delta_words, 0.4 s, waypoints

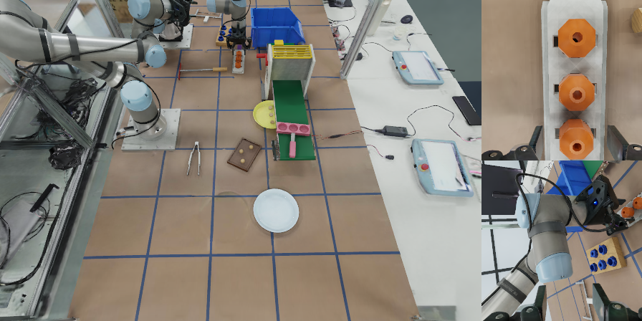R -213 633 1143, 51 44 74, -25 90 -36, 48. L -15 963 1279, 0 100 0, -100 0 5, 65. Camera 998, 0 87 50, 100 1 0

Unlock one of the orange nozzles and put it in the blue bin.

R right 0 open 1 L up 1 away 4 tipaway 0 open 1
